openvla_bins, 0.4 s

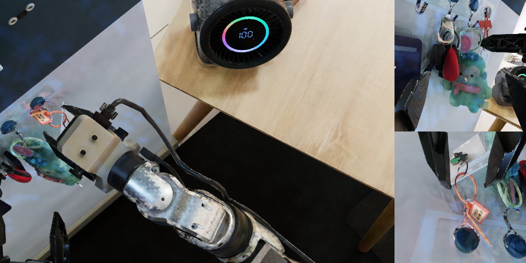R -176 -10 734, -79 -51 33, -58 80 -14, 37. L -222 113 747, 2 -99 -12, 97 5 -25, 80. Camera 974, 0 -17 -99

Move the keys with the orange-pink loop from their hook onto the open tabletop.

126 127 129 128 128 128 114 128 128 128 128 128 128 255
